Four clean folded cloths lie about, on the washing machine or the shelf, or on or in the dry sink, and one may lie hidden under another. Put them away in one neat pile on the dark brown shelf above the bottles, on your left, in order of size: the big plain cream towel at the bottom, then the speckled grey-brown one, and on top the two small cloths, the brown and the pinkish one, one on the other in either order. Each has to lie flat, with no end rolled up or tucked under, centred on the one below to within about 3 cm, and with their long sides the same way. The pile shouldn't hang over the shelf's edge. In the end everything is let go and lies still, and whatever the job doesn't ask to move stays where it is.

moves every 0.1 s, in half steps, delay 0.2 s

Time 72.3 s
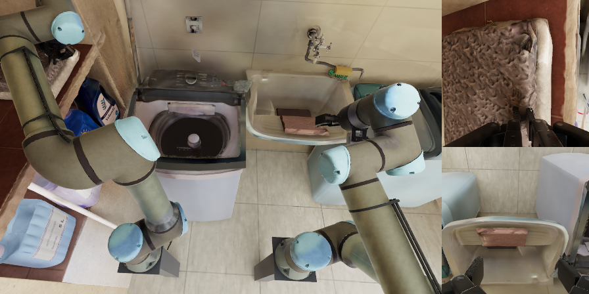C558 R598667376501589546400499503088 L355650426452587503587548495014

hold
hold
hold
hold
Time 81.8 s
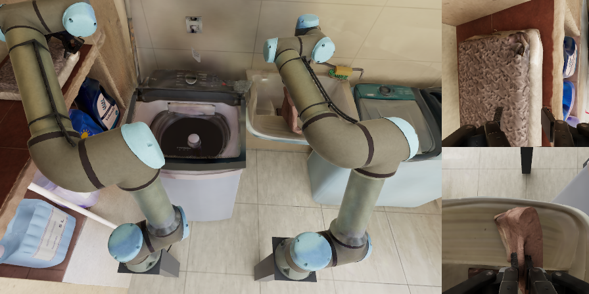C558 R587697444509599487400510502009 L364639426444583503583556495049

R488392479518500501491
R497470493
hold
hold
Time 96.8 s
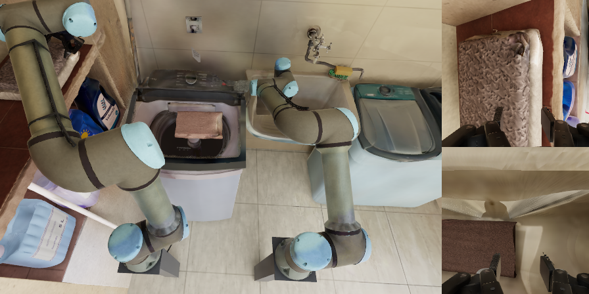C558 R594781492516599500401516502050 L364639425444583503583556495049

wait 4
L507506505500502500500
L529524518498512498500
L562552536497524495500
L601578549495538493500
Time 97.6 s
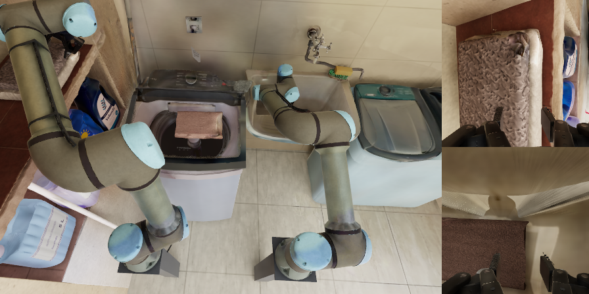C558 R598788493516599500401516502050 L365641426444583504583556494049

L632602555494548491500
L663622553492560488500
L687640545492568488500
L708652529492574490500
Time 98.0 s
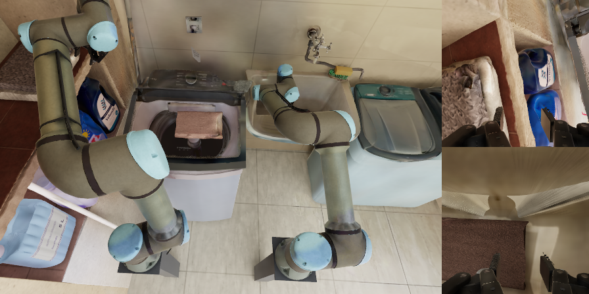C558 R598788493516599500401516502050 L383655435450586513581551473049

L723658505494576491500
L730658480493578493500
L728656455493580493500
L716648433495578495500
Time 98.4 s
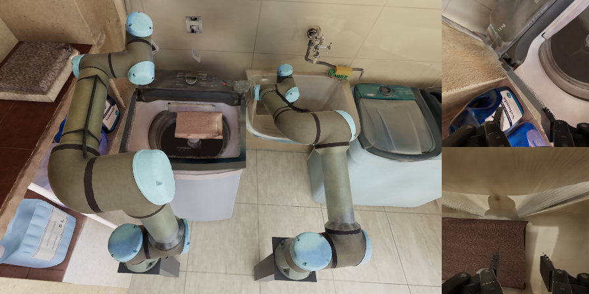C558 R598788493516599500401516502050 L425686438469590530560544433049

L699638413497574493500
L675622401499568496500
L649604400499560496500
L617584408500550498500
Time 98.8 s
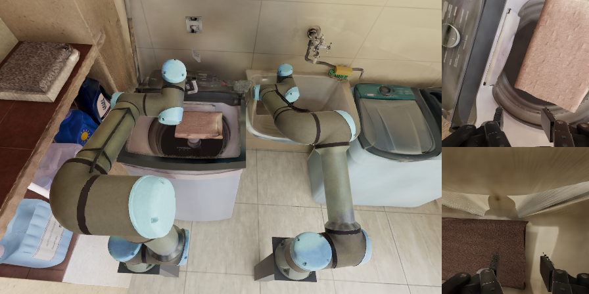C558 R598788493516599500401516502050 L462712424488592538523540411049

L585560426500538498500
L552536451500524498500
L523514478500510498500
L507504495
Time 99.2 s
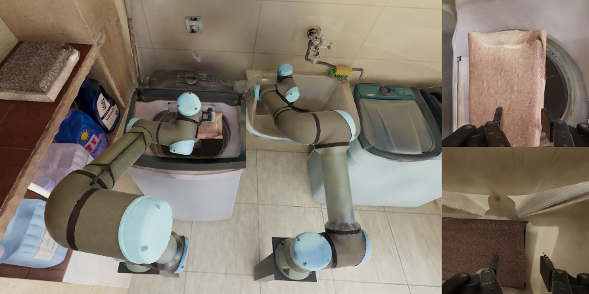C558 R598788493516599500401516502050 L478724411499592540502540408049

hold
hold
hold
hold
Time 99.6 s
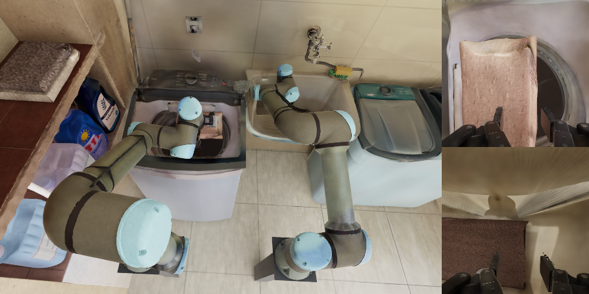C558 R598788493516599500401516502050 L480725410501592540500540408049

L500512500494500501500
L498524500490500500500
L498534500486498501500
L498534500486498499500
L498528500488498500500
L498526500492500499500
